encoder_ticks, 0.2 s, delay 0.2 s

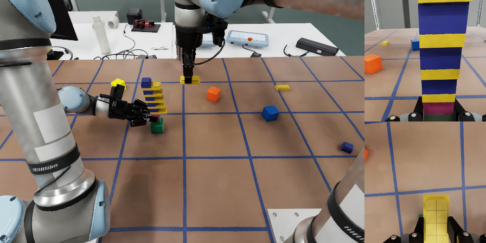R joints 116 -83 91 -100 -91 120, 436 -16 275, 0 0 -100, -100 6 0, 31. L joints -73 -115 -126 -74 22 139, 459 110 80, 1 -96 -26, -100 -1 -1, 32. Camera -138 6 668, 69 0 -72, -1 -100 -1
3369,1104,3088,914,1015,3414,31,1214,734,609,1207,2298,3625,32

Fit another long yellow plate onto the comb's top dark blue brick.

3483,1272,2855,982,1011,3477,0,1214,734,609,1207,2298,3625,0
